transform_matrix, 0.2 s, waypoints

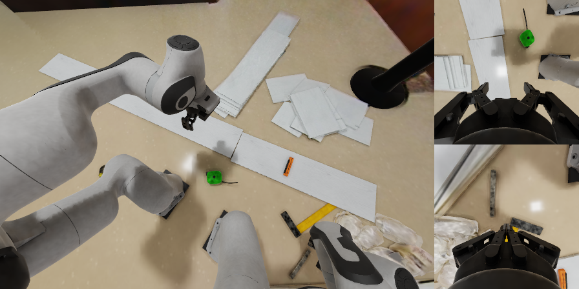R 157 -512 98, -6 0 -100, 15 99 -1, 1. L 316 192 288, -6 1 -100, -100 1 6, 85. Camera 113 -41 830, 28 18 -94, 54 -84 0
right matrix: -0.986 0.153 -0.060 0.157 0.153 0.988 -0.004 -0.512 0.059 -0.013 -0.998 0.098; gripper: 0.001
left matrix: -0.010 -0.998 -0.061 0.316 -1.000 0.009 0.007 0.192 -0.006 0.061 -0.998 0.288; gripper: 0.085

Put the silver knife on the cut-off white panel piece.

right matrix: -0.986 0.152 -0.068 0.099 0.152 0.988 0.007 -0.533 0.068 -0.004 -0.998 0.094; gripper: 0.041
